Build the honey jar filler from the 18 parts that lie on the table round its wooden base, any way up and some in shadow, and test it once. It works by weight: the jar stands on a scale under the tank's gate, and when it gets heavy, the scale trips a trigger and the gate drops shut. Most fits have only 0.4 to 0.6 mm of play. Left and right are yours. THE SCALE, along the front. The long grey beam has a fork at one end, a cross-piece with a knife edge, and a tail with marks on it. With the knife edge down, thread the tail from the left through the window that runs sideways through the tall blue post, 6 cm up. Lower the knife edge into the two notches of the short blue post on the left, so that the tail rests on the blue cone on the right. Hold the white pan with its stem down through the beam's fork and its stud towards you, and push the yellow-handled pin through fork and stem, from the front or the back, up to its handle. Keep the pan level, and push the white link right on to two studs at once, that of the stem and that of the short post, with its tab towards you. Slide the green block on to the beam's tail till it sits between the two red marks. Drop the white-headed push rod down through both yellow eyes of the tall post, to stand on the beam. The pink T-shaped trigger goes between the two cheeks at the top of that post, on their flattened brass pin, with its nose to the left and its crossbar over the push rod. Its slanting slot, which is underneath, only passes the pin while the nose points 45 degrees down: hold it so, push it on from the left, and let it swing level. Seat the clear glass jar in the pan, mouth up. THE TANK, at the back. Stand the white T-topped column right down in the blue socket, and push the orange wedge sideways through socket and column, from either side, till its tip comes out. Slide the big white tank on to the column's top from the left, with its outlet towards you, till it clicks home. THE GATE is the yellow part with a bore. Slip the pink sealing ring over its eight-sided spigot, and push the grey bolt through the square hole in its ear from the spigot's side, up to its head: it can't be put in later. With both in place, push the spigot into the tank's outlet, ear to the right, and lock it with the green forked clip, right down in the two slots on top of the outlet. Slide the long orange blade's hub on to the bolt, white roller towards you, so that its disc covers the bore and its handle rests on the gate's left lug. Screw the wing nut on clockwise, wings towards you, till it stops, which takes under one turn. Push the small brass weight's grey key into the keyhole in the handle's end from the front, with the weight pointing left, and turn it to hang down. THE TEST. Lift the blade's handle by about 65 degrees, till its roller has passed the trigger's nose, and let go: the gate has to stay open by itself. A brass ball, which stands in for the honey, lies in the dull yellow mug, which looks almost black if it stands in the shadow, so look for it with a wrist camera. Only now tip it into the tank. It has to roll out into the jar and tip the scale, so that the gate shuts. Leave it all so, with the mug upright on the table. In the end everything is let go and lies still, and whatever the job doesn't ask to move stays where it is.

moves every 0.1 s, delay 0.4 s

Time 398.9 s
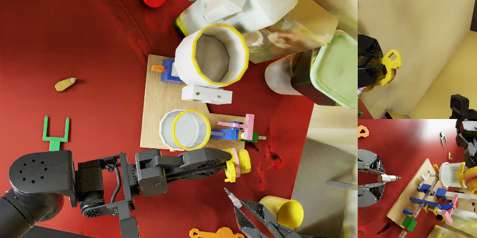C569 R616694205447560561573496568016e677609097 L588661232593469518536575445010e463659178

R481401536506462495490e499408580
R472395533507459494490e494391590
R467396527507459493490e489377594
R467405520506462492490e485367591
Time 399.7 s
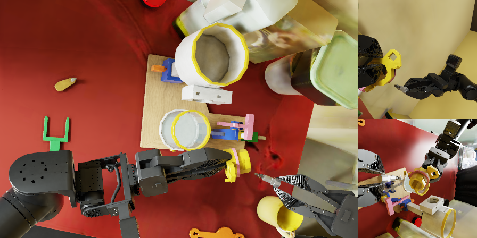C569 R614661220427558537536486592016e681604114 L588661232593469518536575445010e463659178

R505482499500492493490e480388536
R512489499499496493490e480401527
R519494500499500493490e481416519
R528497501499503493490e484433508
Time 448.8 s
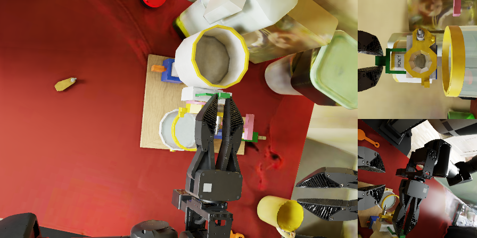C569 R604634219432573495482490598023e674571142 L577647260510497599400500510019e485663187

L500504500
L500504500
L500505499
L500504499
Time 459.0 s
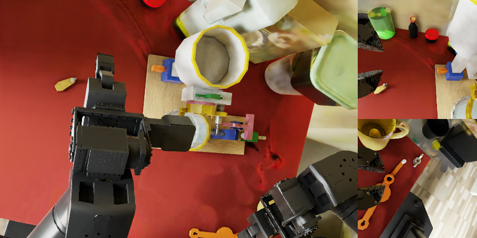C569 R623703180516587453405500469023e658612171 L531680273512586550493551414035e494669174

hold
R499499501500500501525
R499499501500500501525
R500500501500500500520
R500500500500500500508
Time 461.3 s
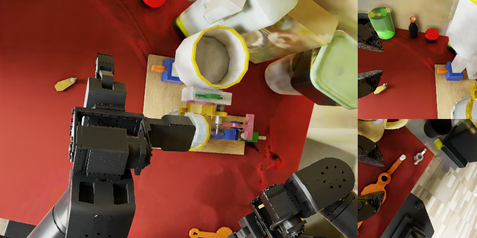C569 R624714176516587453405500468047e658618169 L531680273512586550493551414035e494669174

R500501499500500500460
R500501498500500500477
R500501498500500500477
R500501499500500500477
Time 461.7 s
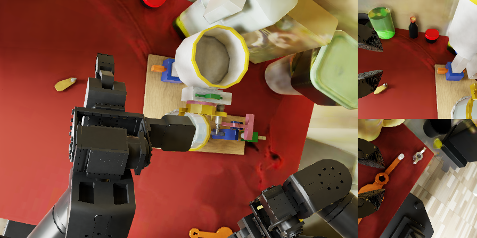C569 R624715175516587453405500468023e658619169 L531680273512586550493551414035e494669174

R500495499
R500489499
R502473500
R504461498
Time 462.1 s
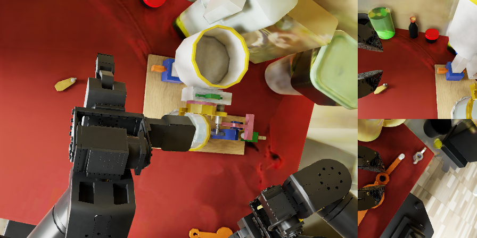C569 R624715175515587453405499468024e658618169 L531680273512586550493551414035e494669174

R504474499
R505492499
R504501497
R503500497
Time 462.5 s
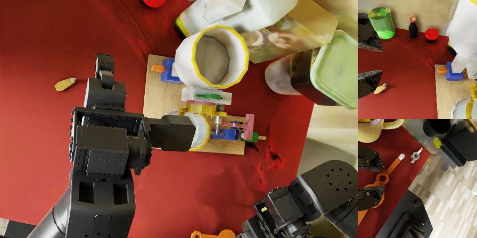C569 R623705176514587453405499469024e660614168 L531680273512586550493551414035e494669174

R503500498
R503501498
R502501498
R502500499
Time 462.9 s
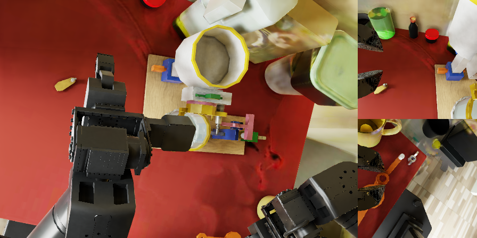C569 R623703176515587453405499468024e661610168 L531680273512586550493551414035e494669174

hold
hold
hold
hold
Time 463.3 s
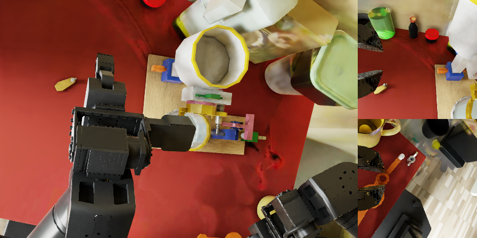C569 R624704175515587453405500468024e661610168 L531680273512586550493551414035e494669174

R497501501501499501490e500502500
R489503507505495501490e499506499
R476504516512489503490e498512498
R461501528520485505490e498516496
R450494539527485507490e498520494
R444482550533487509490e498522492
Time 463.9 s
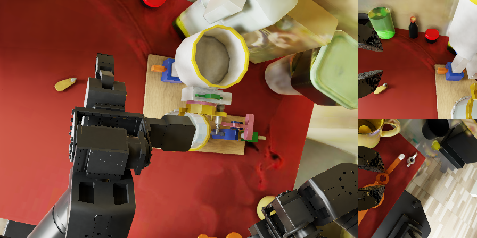C569 R624704176517588455406501465024e661612168 L531680273512586550493551414035e494669174

R442467558537490510490e499523490
R444450562540495512490e499522489
R451436560541499513490e499521488
R464428552539503512490e500519487
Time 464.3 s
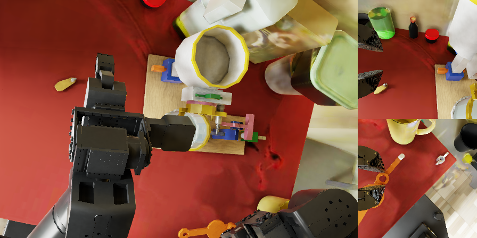C569 R605701194517599501416515448024e661619165 L531680273512586550493551414035e494669174

R476429541533505511490e499516489
R487440528525505510490e500512491
R495460517516504507490e500508493
R499482507506502503490e500504497
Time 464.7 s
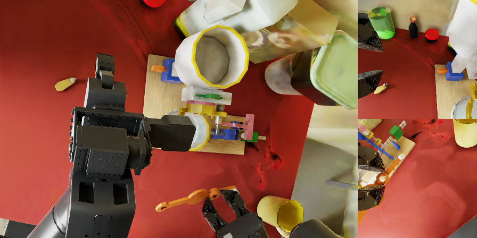C569 R589677217504584553413529460024e660626161 L531680273512586550493551414035e494669174

R500494502
R499497502
R499497502
R499498502
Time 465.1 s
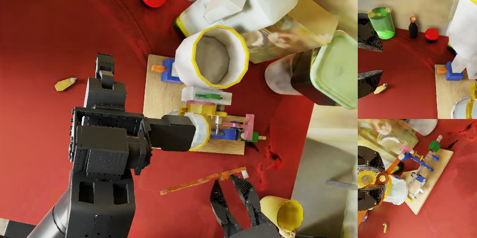C569 R587664223501574568410529469024e660630159 L531680273512586550493551414035e494669174

R499498502
R499498502
hold
hold
R500500502501501500490e499502499
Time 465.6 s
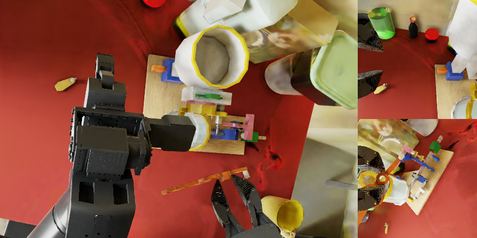C569 R587664223500573568409529469024e660630159 L531680273512586550493551414035e494669174

R498502505503501500490e496507499
R496504509505502500490e492513499
R494507513506503500490e488518498
R494508515508504499490e485522497
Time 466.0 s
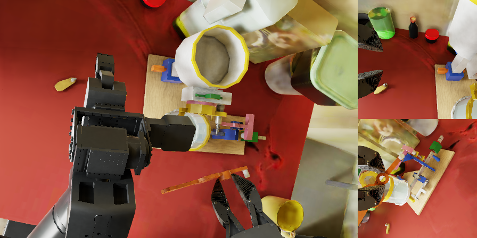C569 R587663224501572569409530470024e659631159 L531680273512586550493551414035e494669174

R494509516509504499490e482526495
R494510515509505499490e479529492
R495510514510507499490e477530490
R496509512510508499490e475529489
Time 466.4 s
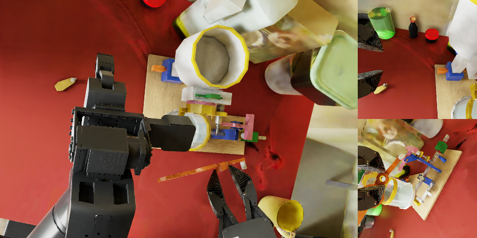C569 R585665229505565576408533477024e655637158 L531680273512586550493551414035e494669174

R496509509509508498490e475528487
R498508506508508498490e474526486
R500507503507508498490e476523485
R501506501505507498490e479519486
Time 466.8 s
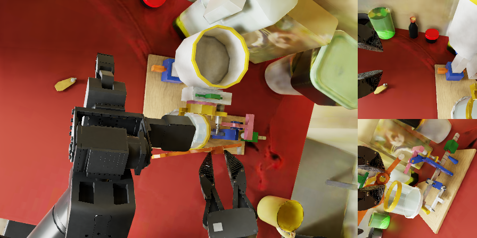C569 R584667236514552584408538492024e647648154 L531680273512586550493551414035e494669174

R501505500504506498490e482515488
R502503499503505499490e486511490
R501503498502503499490e492507493
Re497503497
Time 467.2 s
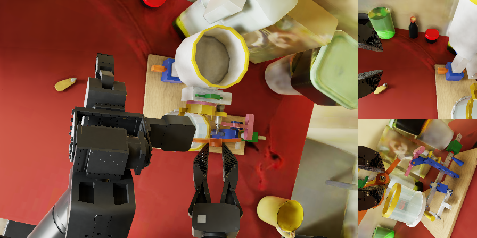C569 R585669239526541588410542508024e638657149 L531680273512586550493551414035e494669174

hold
R498501499
R498501499
hold
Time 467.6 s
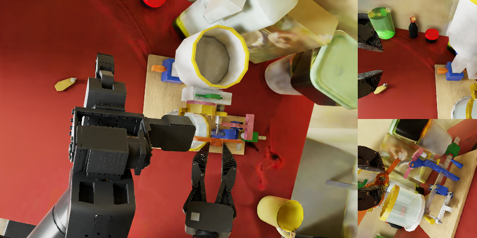C569 R586669239531538587411543513024e634660147 L531680273512586550493551414035e494669174

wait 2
R499501500
R499500502499500501490
R500499502
R502496504499501501490e489506496
R504495505e487507495
R503497504
R504498503
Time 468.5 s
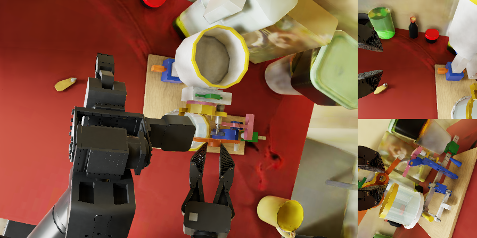C569 R584670239529539587410542511024e632661146 L531680273512586550493551414035e494669174

R504498503
R504498504e491505496
R504497504e489506495
R504498503
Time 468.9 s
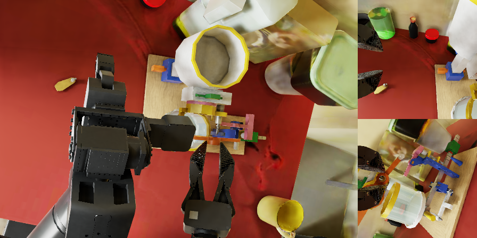C569 R584669239529540587410542511024e629662145 L531680273512586550493551414035e494669174

R504498503
R504498503
R504498504
R504497504e493503498
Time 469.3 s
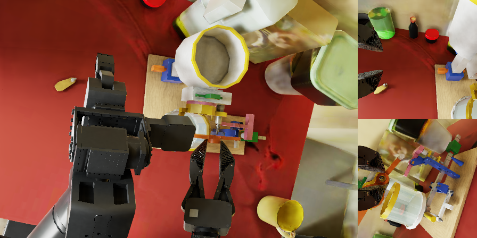C569 R584669240529540587410542511024e628663144 L531680273512586550493551414035e494669174

R504496504e492503498
R503498503
R504498503
R504498504
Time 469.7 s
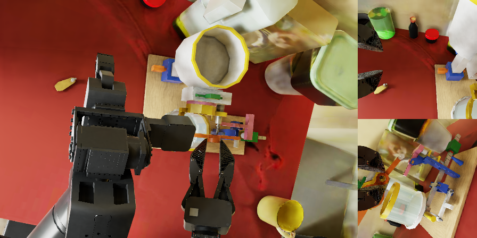C569 R584669241530540587410542511024e627664144 L531680273512586550493551414035e494669174

R505498505
R505497505
R505496505
R504497505
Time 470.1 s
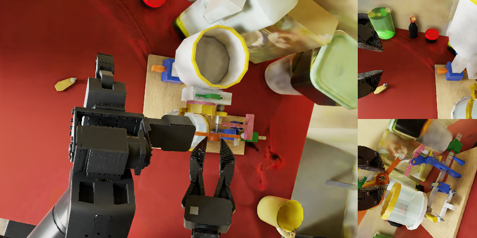C569 R584670241529540587410542511024e626664144 L531680273512586550493551414035e494669174

R504497505
R504497505
R504497505
R504497504
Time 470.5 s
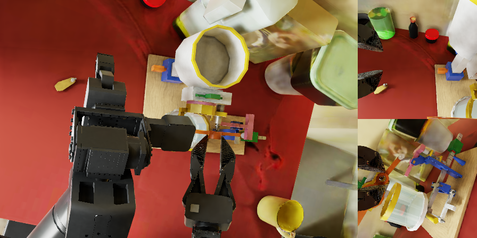C569 R584669242529540587410542511024e626664144 L531680273512586550493551414035e494669174

R504497505
R504497505
R504497505
R504498505
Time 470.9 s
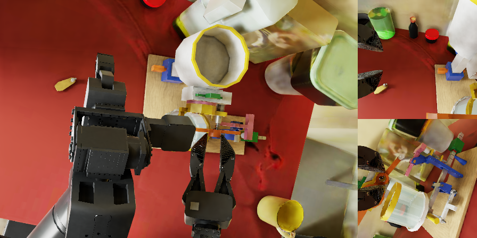C569 R584669243529540587410542511024e625664145 L531680273512586550493551414035e494669174

R500500500
R500500500
hold
hold
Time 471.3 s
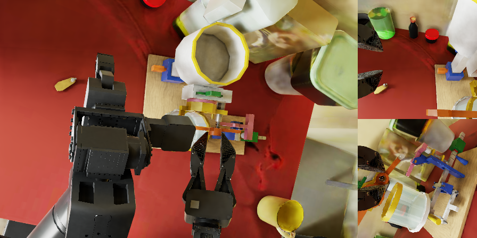C569 R585669244530540587410542512024e625664145 L531680273512586550493551414035e494669174

hold
R501500501
R501500502
R502500503
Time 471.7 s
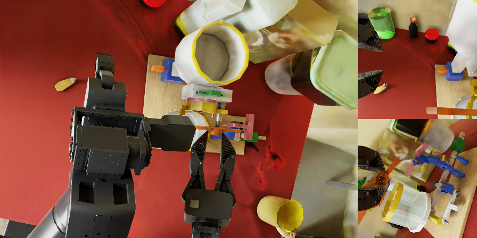C569 R584669244530540587410542512024e625664145 L531680273512586550493551414035e494669174

R502500503
R500500500
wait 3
R500500498
R500500498
R500499497
R500499497
R500499497
R501499497
R501499497
R501500498
hold
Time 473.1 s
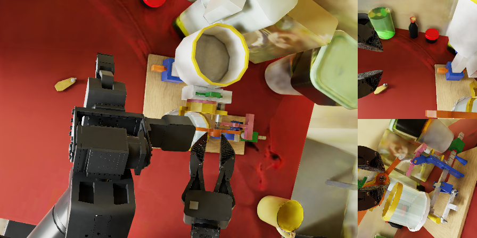C569 R584669243530540587410541512024e625664145 L531680273512586550493551414035e494669174

hold
hold
R502500500
R502499501
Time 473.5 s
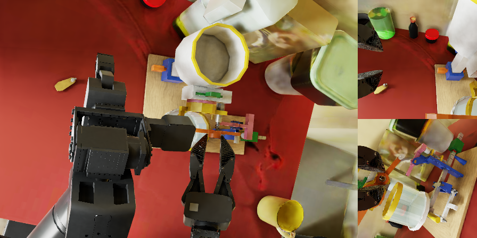C569 R584669243530540587410541512024e625664144 L531680273512586550493551414035e494669174

R502499501499500500490
R502498502
R504496503499501500490
R504497504
R503497504
R503497504
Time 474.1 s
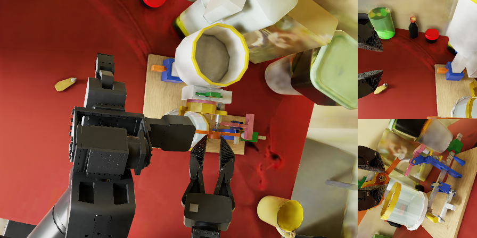C569 R584669242530541586410542511024e625664145 L531680273512586550493551414035e494669174

R503497504
R503498504
R502498504
R502498504
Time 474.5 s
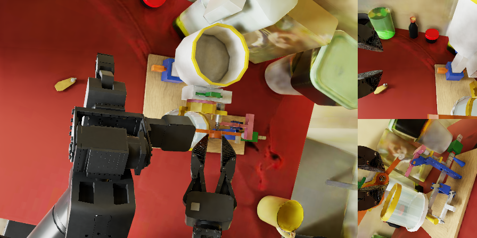C569 R585669243530542586410542511024e624664145 L531680273512586550493551414035e494669174

R502497504
R502497504
R502497504
R503498504
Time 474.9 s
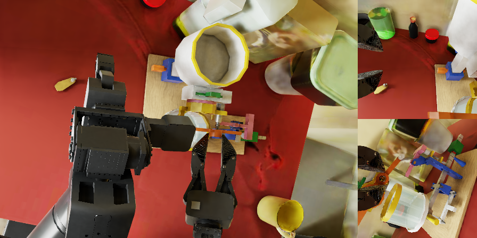C569 R585669243530542586410542511024e624664146 L531680273512586550493551414035e494669174

R503498504
R503498504
R503498504
R503498504
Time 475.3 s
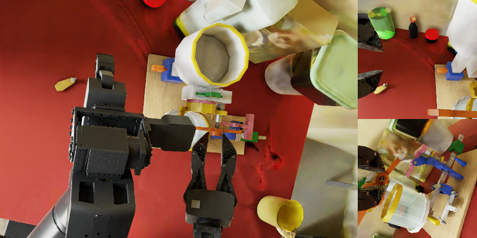C569 R585669244530542586410542511024e624664146 L531680273512586550493551414035e494669174

R503498504
R503498504
R502498504
R503498504
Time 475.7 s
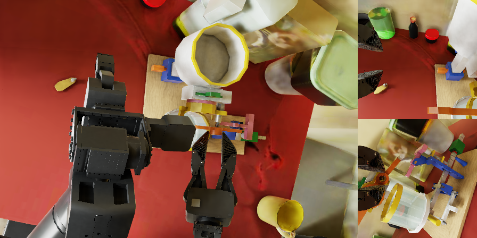C569 R585669244530542586410542511024e624664146 L531680273512586550493551414035e494669174

R502497505
R502497505
R502498505
R502498504
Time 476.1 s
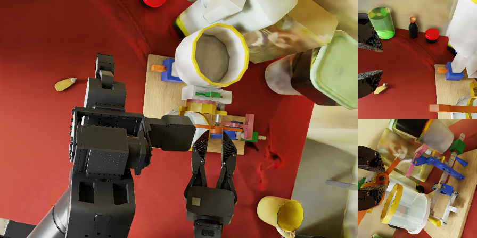C569 R585669245530542586410542511024e624663147 L531680273512586550493551414035e494669174

R503498505
R503498505
R503498504
R502498504
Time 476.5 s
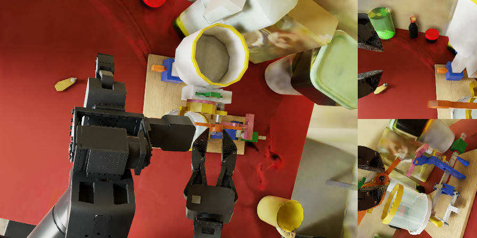C569 R585669246530542586410542511024e624663147 L531680273512586550493551414035e494669174

R502498505
R502498506e504497505
R502498505e504497505
R500500500
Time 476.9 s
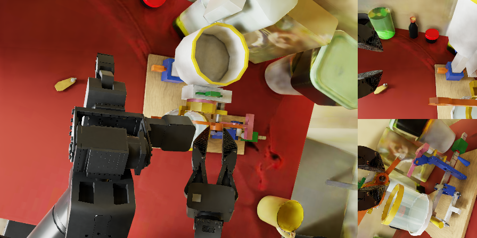C569 R585669246530541586410543511024e624663148 L531680273512586550493551414035e494669174

R500500500
hold
hold
hold
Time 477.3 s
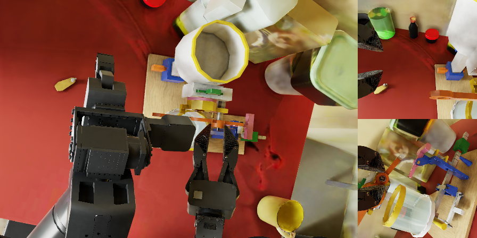C569 R586668247530541586410542512024e625662149 L531680273512586550493551414035e494669174

R501500502
R501499503
R501499503
R500500500
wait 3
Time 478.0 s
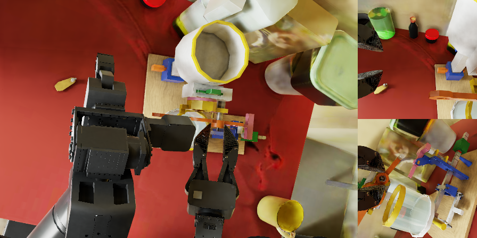C569 R586668248530541586410542511024e625662149 L531680273512586550493551414035e494669174

R500500498
R500500497
R500500497
R500500497
R500500497
R500500497
R500500496
R500501497
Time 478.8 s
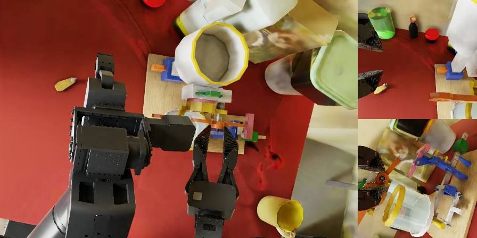C569 R585668247530541586410542512024e625662149 L531680273512586550493551414035e494669174

R500501498
hold
hold
hold
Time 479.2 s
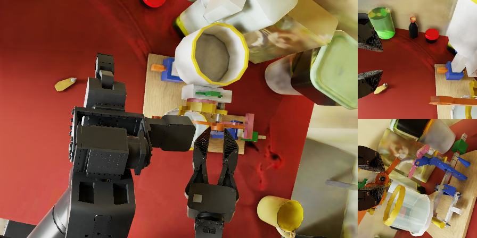C569 R585668246530541586410542512024e625663148 L531680273512586550493551414035e494669174

R500500500
R500500501
R500500502
R500500503
R500500503499500500490
R500500502
R501498503
R502498504
R502497504
R501498503
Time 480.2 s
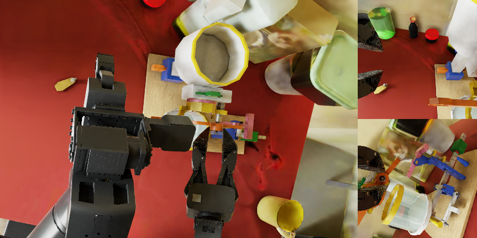C569 R585669246530542585410543510024e624662148 L531680273512586550493551414035e494669174

R501498503
R501499503
R501499503
R501499503
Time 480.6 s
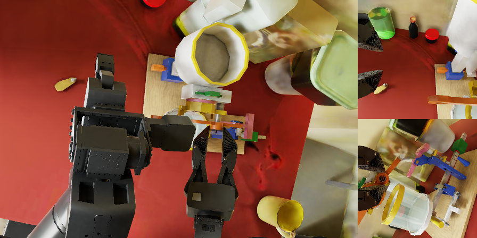C569 R585669247530542585410542511024e624662149 L531680273512586550493551414035e494669174

R501499503
R501499503
R501500502
R500500502
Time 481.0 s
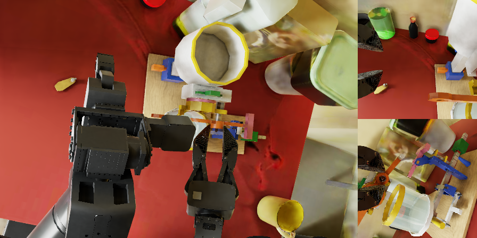C569 R585668247530542585410543511024e624662149 L531680273512586550493551414035e494669174

R500500503
R500500500
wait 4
R500500501
R500499502
R500500502
R501500502
R500500500
hold
hold
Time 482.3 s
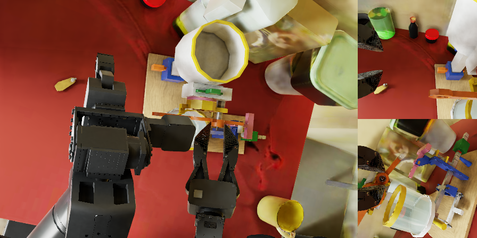C569 R585668248530542585410542511024e624662150 L531680273512586550493551414035e494669174

hold
hold
R500500499
R500500498
R500500497
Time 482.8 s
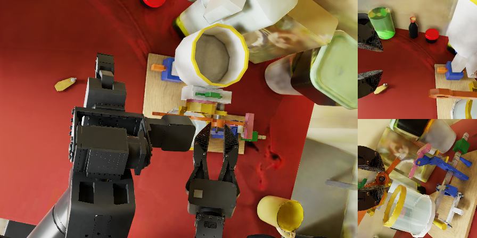C569 R585668248530542585410542511024e624662150 L531680273512586550493551414035e494669174

R500500497
R500500497
R500500497
hold
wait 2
